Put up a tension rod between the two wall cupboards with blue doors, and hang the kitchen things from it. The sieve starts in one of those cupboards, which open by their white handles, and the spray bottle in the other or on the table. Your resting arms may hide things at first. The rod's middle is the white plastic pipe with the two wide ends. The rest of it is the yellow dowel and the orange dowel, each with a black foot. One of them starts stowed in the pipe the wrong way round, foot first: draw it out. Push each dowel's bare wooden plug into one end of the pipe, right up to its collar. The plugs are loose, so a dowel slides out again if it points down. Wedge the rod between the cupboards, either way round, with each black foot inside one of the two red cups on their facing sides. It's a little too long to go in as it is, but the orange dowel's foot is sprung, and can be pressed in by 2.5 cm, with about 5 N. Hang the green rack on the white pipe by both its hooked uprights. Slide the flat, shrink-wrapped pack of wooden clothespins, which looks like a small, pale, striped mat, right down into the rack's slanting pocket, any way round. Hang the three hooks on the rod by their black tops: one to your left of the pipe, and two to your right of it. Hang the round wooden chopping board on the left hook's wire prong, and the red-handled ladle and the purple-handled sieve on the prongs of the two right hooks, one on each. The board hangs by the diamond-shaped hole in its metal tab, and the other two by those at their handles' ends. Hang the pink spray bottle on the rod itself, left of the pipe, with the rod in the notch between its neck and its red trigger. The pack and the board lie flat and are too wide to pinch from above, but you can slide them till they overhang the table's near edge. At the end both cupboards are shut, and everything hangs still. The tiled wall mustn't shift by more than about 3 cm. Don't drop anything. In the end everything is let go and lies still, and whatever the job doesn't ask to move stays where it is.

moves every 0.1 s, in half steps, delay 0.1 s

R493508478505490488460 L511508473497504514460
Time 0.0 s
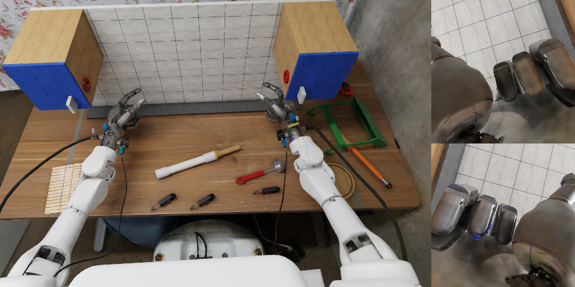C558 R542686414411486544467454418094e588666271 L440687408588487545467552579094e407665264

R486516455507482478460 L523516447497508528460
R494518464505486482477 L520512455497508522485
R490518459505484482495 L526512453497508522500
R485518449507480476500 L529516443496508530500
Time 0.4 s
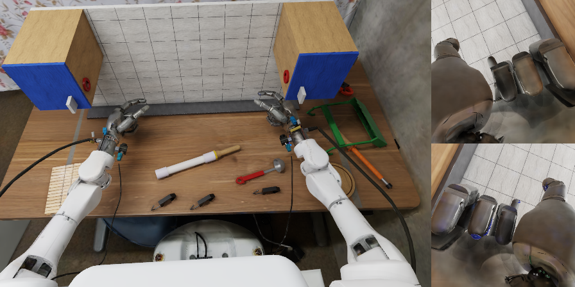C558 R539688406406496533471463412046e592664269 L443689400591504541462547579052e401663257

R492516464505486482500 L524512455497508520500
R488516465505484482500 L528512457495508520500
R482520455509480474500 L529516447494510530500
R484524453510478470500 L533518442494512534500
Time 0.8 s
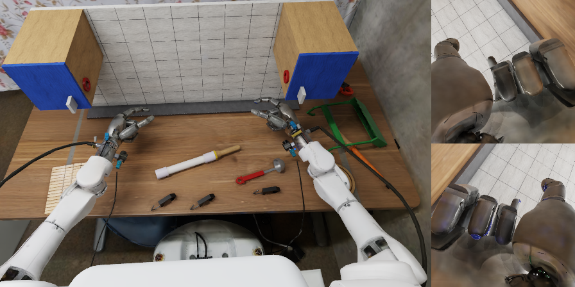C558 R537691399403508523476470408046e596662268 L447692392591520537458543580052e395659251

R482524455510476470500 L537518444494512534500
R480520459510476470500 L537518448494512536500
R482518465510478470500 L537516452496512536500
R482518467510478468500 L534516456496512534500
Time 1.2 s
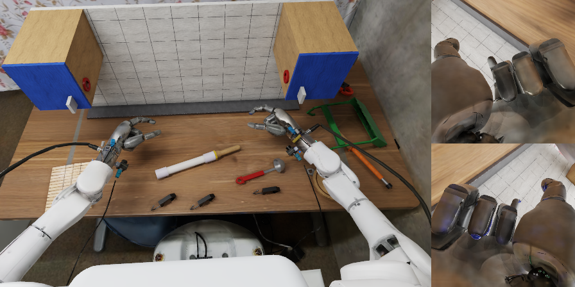C558 R533696390404528508486481403046e601658268 L452697382585545529454534582052e387652247

R480516467510478468500 L534518456494512534500
R477516471510478470500 L534518458494512534500
R477518473510478470500 L536514462494512534500
R477518475512480469500 L536514466494512534500
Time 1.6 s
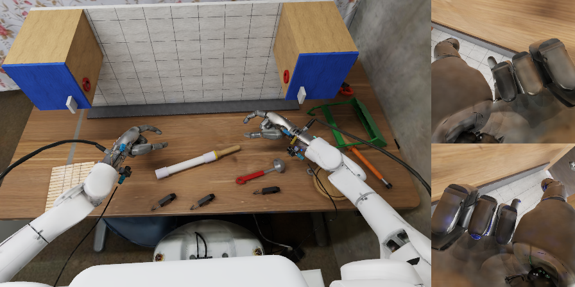C558 R529701383414551495500490400046e605653270 L458702373570569520452525584052e383647249

R477516477512480469500 L538514468496512536500
R475514479510480468500 L538514470496512536500
R477516481510480468500 L538514470494512534500
R475514485510480468500 L537516474494512532500
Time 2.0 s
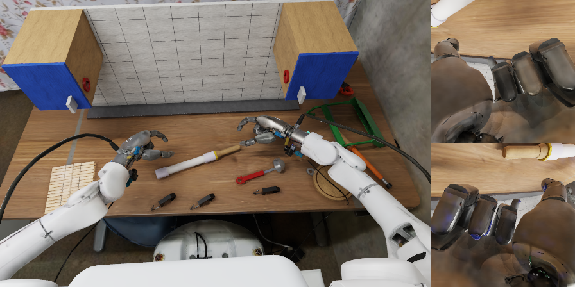C558 R525705378429570489512497401046e607650273 L463705367550586513453515587052e383647255

R475516487510482468500 L539518476494512534500
R472514493512482469500 L539520478492512534500
R472516495512482469500 L539520480492512534500
R474514499510484470500 L535520486494512532500
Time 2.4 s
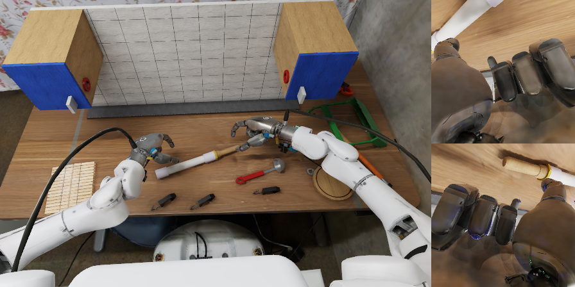C558 R521710376450585487524500403046e607648276 L468709364527596506456506590052e387648267

R474510503509486476500 L533518490495512526500
R476506505507488480500 L522518493495508522500
R486502501503494490500 L510512497497504514500
R488500503504496492500 L508512496497504512500
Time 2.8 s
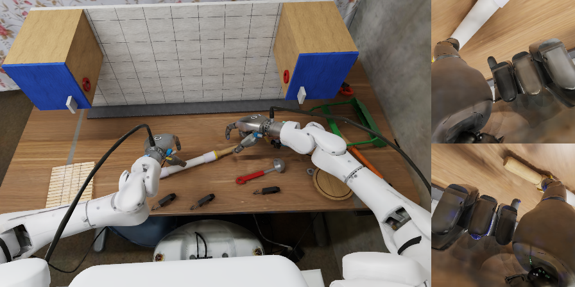C558 R517712377463592488531500405046e606648280 L473711363513599503461503592052e392647279

R490508503505494488500 L506512498497504514500e521504525
R484508501505492486500 L512510501497506516500e527506527
R484506503505492486500 L510516497495504516500
R486504503505494488500 L508512498497504514500
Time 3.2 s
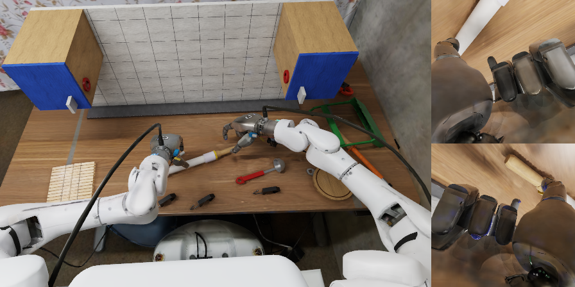C558 R516714377471595489535500406046e605648282 L474713363505600501463501593052e396647284

R490500501502498494500 L504506500500502508500
R494500500 L500504500
hold
hold
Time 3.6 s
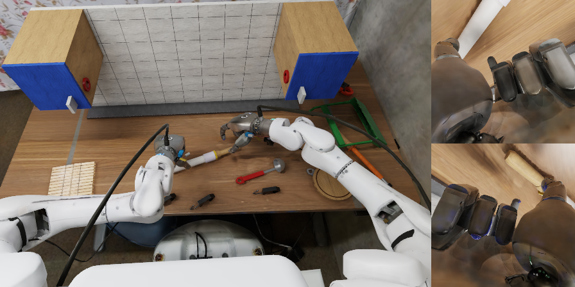C558 R514714378475596490536500407046e603648284 L475714363500600500464500593052e398646288

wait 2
R494524498 L500524500
R486546493 L502550498
R485550489 L500556494
R489544487 L498546494
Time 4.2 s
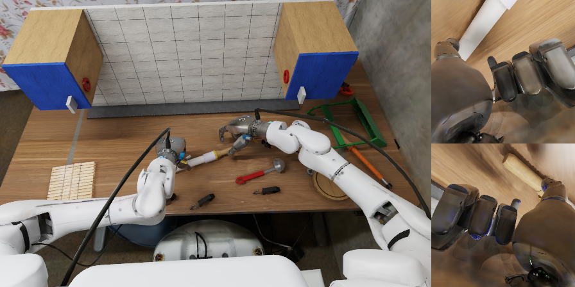C558 R512720377475596491536500407046e602650284 L475721363500600501465499593052e400650285

R494530494 L498528500e508530466
R496522496 L500520498e508528466
R496510498 L498514496
R498504498 L498506498
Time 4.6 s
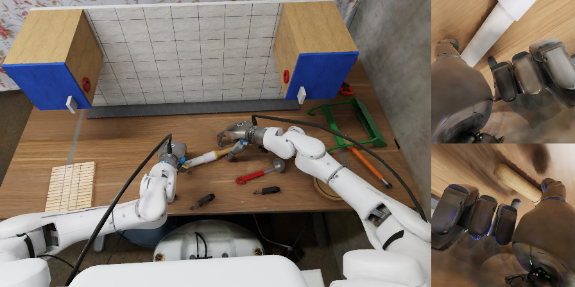C558 R511724376475596490536500407046e600651284 L475724363500600501464499593052e401654281

R500502498500500500460 L500500500500500500460
R500500498500500500460 L502500500498500500460
R500500498500500500485 L502502500498500500475
R500500498500500500486 L500500500500500500479
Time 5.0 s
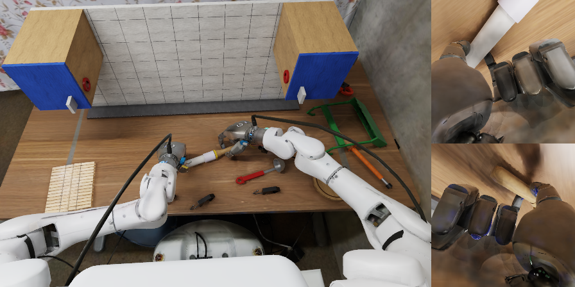C558 R511725376475596490536500407016e600652284 L475725363500600500464500593023e401654280

R500500498500500500486 L500500500500500500479
L500500500500500500479
R502496500 L490496495
R506492502 L480492493
R514492505 L461490486
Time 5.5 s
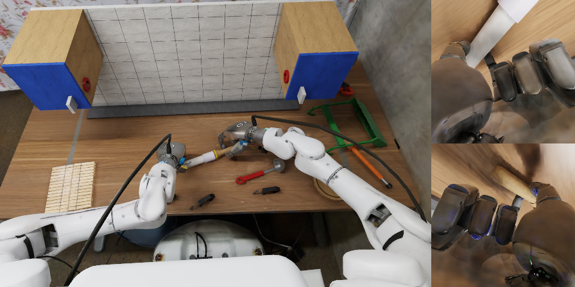C558 R511724376475596490536500407016e600651283 L473725362499600500464500593023e399653278

R520492509 L449490481e459494448
R523496511 L437494479e453490436
R527498513 L433496477
R519498513 L457494486
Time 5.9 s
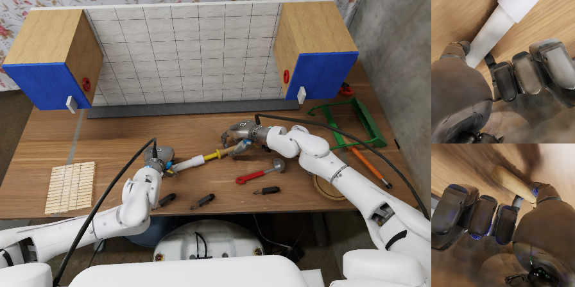C558 R515724377475596490537500407016e601650284 L461725357499600499464500593023e391651270

R519496513 L461492488
R519496511 L453492482
R519498513 L457494486
R517496513 L466492490e478484465
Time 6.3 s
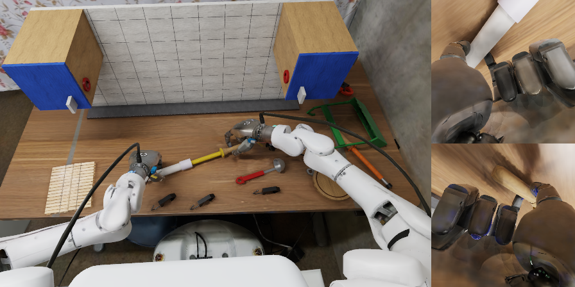C558 R518724378475596490537500407016e602649284 L453724354499600499464500593023e385647263

R515496511 L469492488e478482465
R517498511 L463494488
R513496511 L474494493
R509496511 L482494493
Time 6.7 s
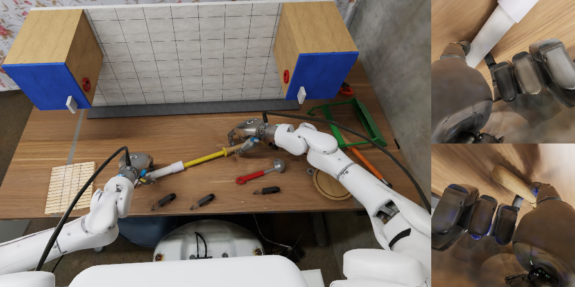C558 R520724379475596490537500407016e603648284 L446724352499600500464500593023e381643258

R509496511 L484496493
R510496509 L488496495
R508496508 L488496495
R508496508 L490494495
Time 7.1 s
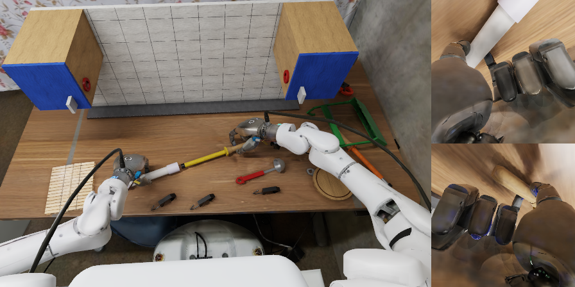C558 R522724379475596490537500407016e603648284 L443724350500600500464500593023e378640256

R508496508 L488496495
R506496508 L492496498
R504494508 L496496500
R502494506 L502494500
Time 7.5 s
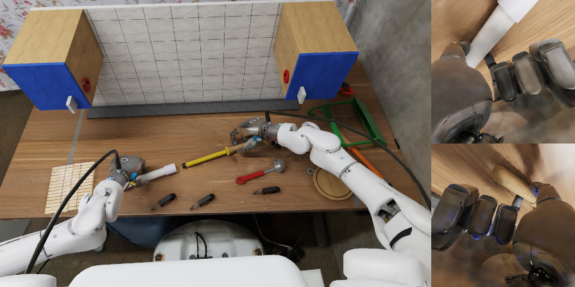C558 R522724380475596490537500407016e603648285 L440724349499600500464500593023e377638254

R502496506 L504496500
R502496506 L504496500
R502496504
hold
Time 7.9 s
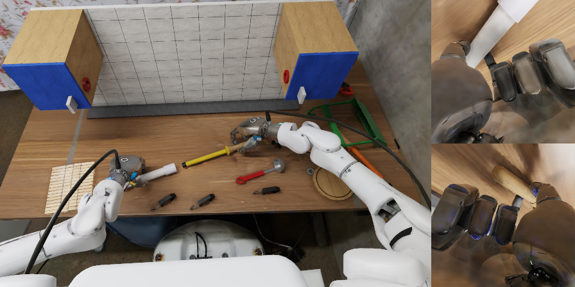C558 R523724380475596490536500407016e603648285 L441724349500600500464500593023e377638254

hold
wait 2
R500506500 L502470504502500500490
R500512500 L502440506504502500490
R500514498 L503440512506502500490
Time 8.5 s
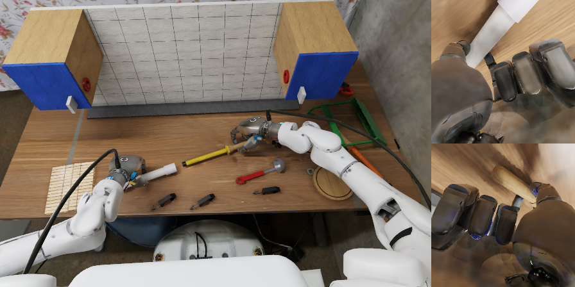C558 R523724381475596491536500407016e603648285 L441720349499600500464500593023e377637254

R496510496 L510450531516502499490
R498504498 L518454545528504499490
R498504498 L516464539524504501490
R498504496500498498526 L516472535524502501490
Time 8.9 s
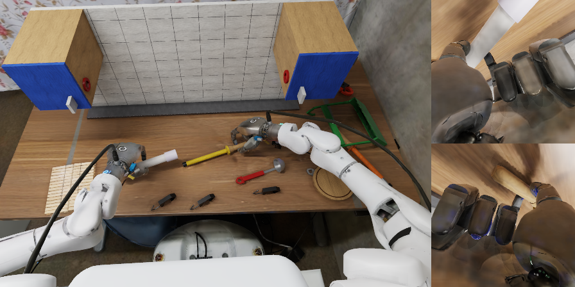C558 R523725381475596491536500407016e603648285 L444708357500599516467485593023e376636254

R498504496500498498526 L520468543532504502490e519538487
R498504496500500500519 L515480529522504501490e515530485
R508468500 L511484521522502501490
R518436505 L516462535534502504490
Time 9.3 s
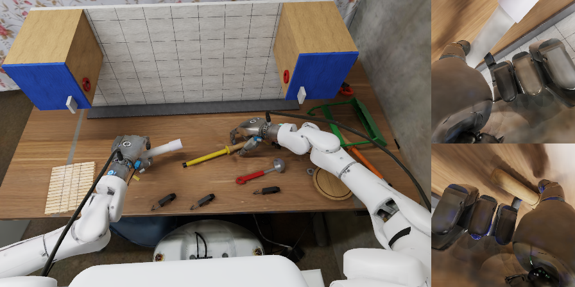C558 R523725380475596490536500407036e604647284 L447703363499595533469469590023e379641253

R548426496502510504500 L527454529538504504490
R571434482500520508500 L525460521536506504490
R578462466498522508500 L522468509530504504490
R570476464500522508500 L518474503526504505490
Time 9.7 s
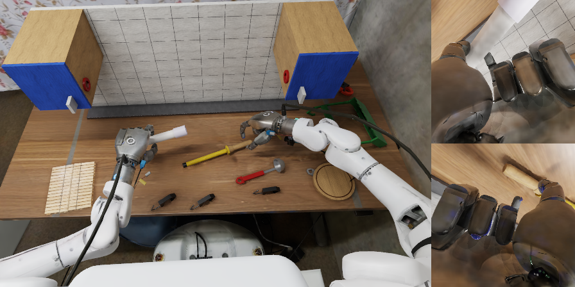C558 R534710378468595493526501403036e613640276 L453690370498580559474442577023e383647251

R566480461500520508500 L518478499524504505490
R541492472498512502500 L510490499512502503490
R543494476498512502500 L512490495512502503490
R553484473500518508500 L518476493522502505490
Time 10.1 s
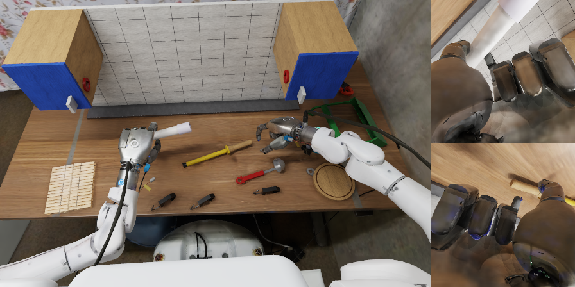C558 R543707372462593496514501401036e620632266 L456686370498572570477432569023e385651250

R574486472500522506500e527452441 L525474487524504505490
R545498476498512500500e510490454 L512494491512502505490
R543496480498514502500 L515492487514502505490
R557488481500522506500 L523480481522504507490
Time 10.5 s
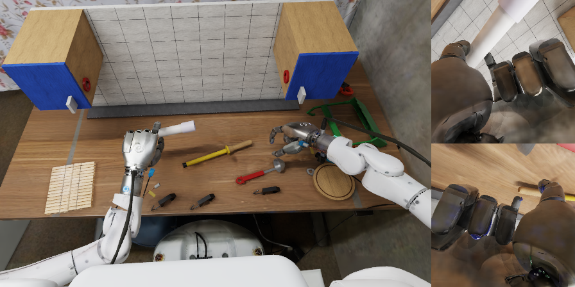C558 R553705369459591500503501400036e624627258 L459681368497562578481423560023e388653249

R573492478500524504500e509482438 L531480476524506507490
R574498472498522504500e500522420 L530486471522506509490e523524475
R575496478498526506500 L534486466522506509490e523524473
R577492484498528504500 L530488465522504509490
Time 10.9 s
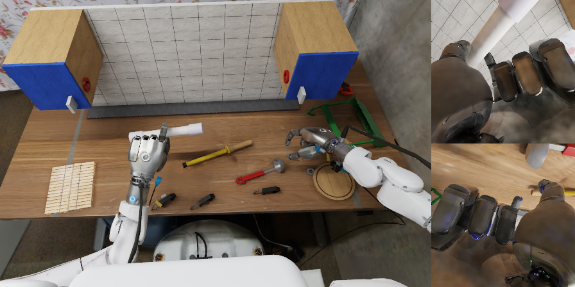C558 R569703365456589507484500401036e625625245 L467675362498545589488411545023e392657247

R573494486498526504500e491522435 L517494481512502507490
R573496486500526504500e489522439 L504506494
R575496488500526504500 L498506500
R544496492500516502500
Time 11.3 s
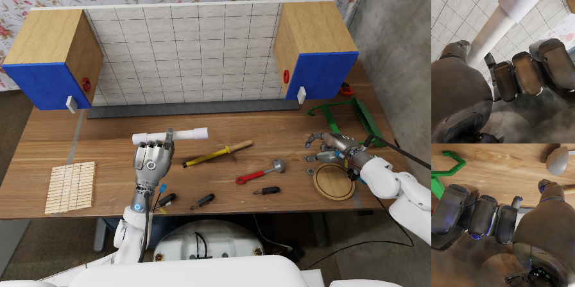C558 R583703362455588514466498406036e623629234 L469674359498540591491409540023e394659245

R544498496500516500500 Le505504486
R556500495500520500500 Le507506484
R574504494498524500500
R546500496500516500500
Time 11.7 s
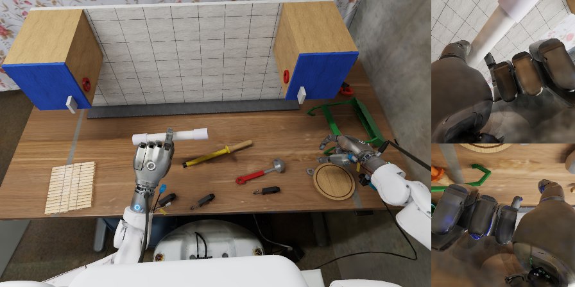C558 R594703361457588519454497411036e622630229 L469674359498541591491409540023e394660243

R546502498500516500500
R560506499500520498500
R574508500498524498500
R548504500498514498500
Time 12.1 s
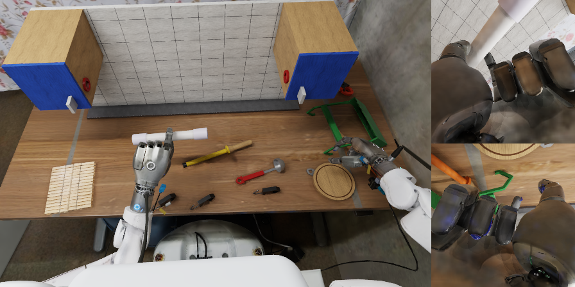C558 R606705361461589524443497418036e621631226 L469674360498540591491409540023e394660243

R548506504500514498500
R560510507500520498500
R576518506498524496500
R544510504498514498500 Le505504488
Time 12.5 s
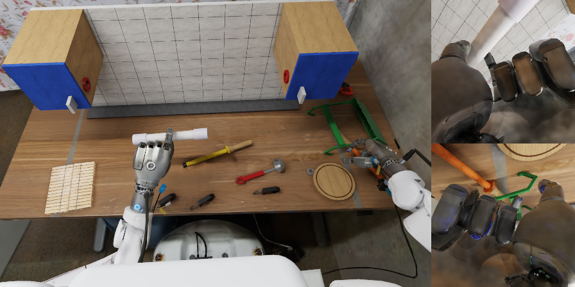C558 R615706361465589527434497425036e621632225 L469674359498540591491409540023e394660243

R542512510500514498500 Le505504488
R555520515500518496500
R563524515498520496500
R539514512498512498500
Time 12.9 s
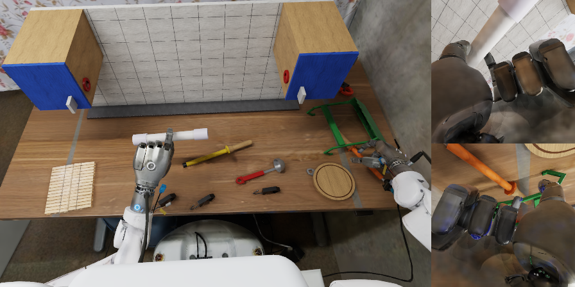C558 R626710363470590531426498433036e620634228 L469674359498541591491409540023e395660242

R531510514500508496500
R533512514500510496500
R532514510498510496500
R524508509500506498500
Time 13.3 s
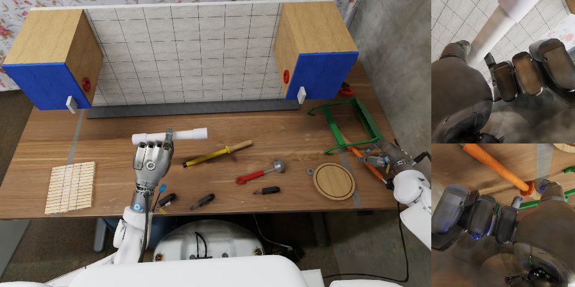C558 R634713365475591532420499440036e620636231 L469674359498541591491409540023e395660242

R520506509500504498500
R518506507500506498500
R516504507
R514504507500504498500
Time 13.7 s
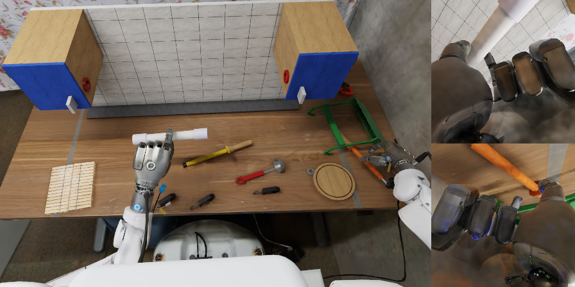C558 R637715366476592533418499442036e620637233 L469674359498540591491409540023e395660242

R516504507
R514502507500504498500
R510500505
hold
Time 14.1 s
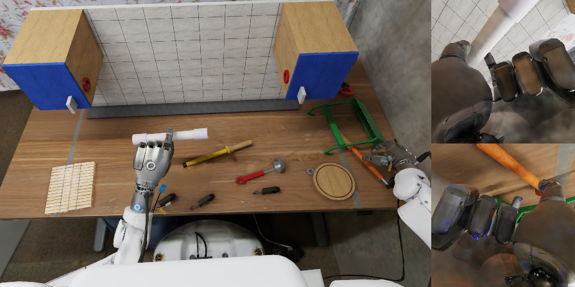C558 R639715367478592533417500444036e619638234 L469674359498540591491409540023e395660242

hold
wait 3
R495522514500502500500
R491544526500506500500
R485550525500506502500
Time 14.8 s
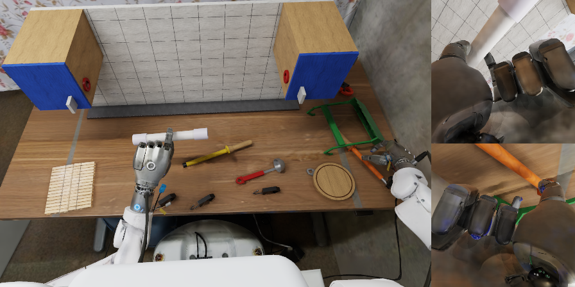C558 R639719369479592534416501446036e619640237 L469674359498540591491409540023e395660242

R485542521
R491530514
R493520510
R496508504
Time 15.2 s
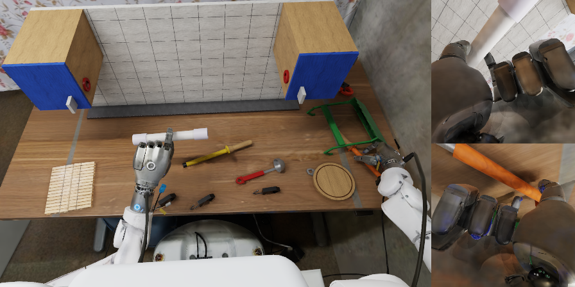C558 R637726372479592534415500448036e617644241 L469674359498540591491409540023e395660242

R496502502
R498500500500502500462
R498500500500502500462
R496500502500500500489
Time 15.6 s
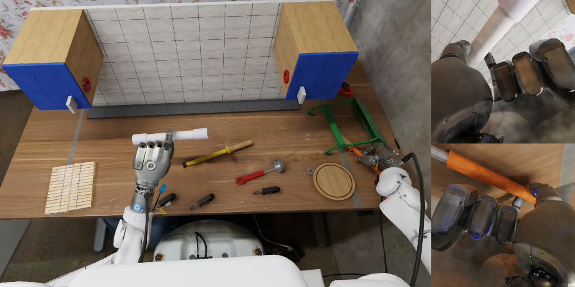C558 R638726372480592534414500448012e616644242 L469674359498540591491409540023e395660242

R496500502500498500490
R498500502500500500490
R500500500500500500490
R513492479
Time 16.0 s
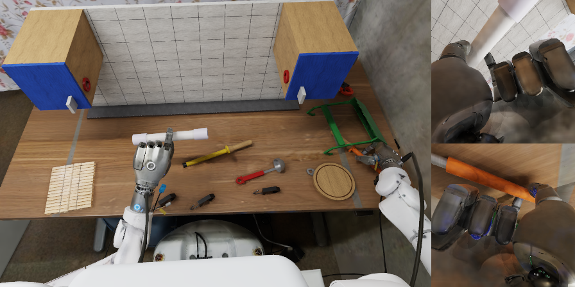C558 R637726373479592534415500448012e616644241 L469674359498540591491409540023e395660242

R524484459
R539488440
R541494436
R539500436
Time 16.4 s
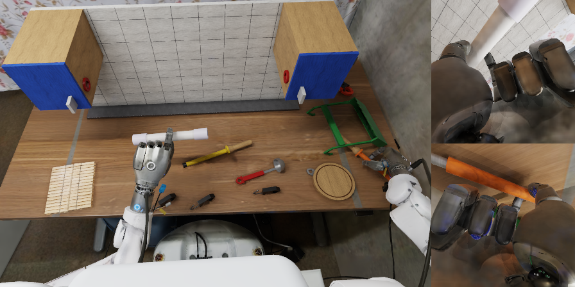C558 R643724363479592534415500447012e618641234 L469674359498540591491409540023e395660242

R539496436
R539490438
R537488444
R522494463
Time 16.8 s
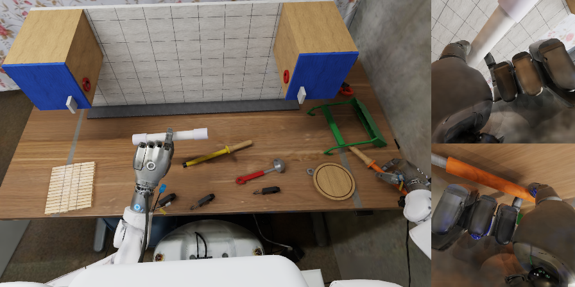C558 R650722352479592534415500448012e618636225 L469674359498540591491409540023e395660242

R522464465
R526430457
R524444469
R513478489
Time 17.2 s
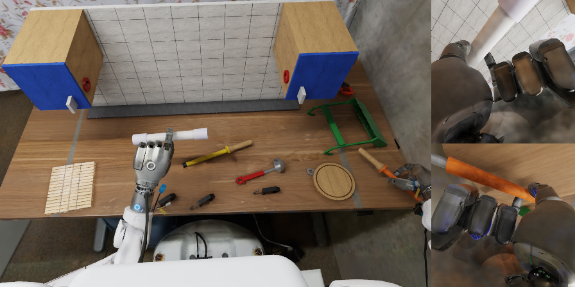C558 R653715346479592534415500448012e619632219 L469674359498540591491409540023e395660242

hold
hold
hold
R472490493506494496490
R445478485512488493490
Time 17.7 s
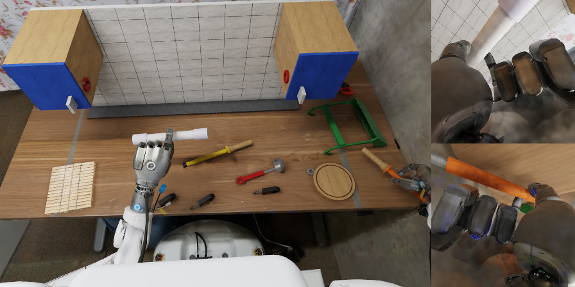C558 R653712345480591535415502447012e618631215 L469674359498540591491409540023e395660242

R429476480514486493490
R455486486510492495490
R455484488510490495490
R443478487512486493490
